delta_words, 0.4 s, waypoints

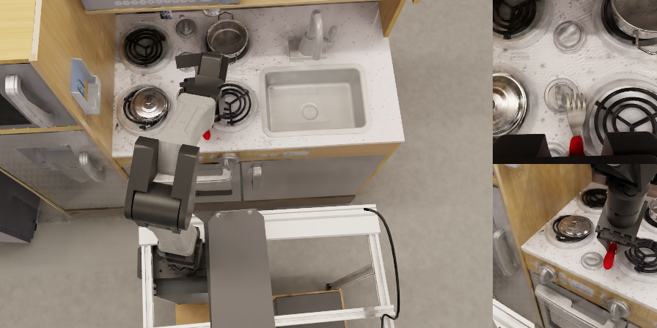R -103 1091 458, -19 87 45, 97 11 20, 14. Camera 1128, 0 95 30, 100 0 0

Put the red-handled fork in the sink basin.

R right 141 up 46 near 11 tipnear 1 cw 25 tipright 4 close 14
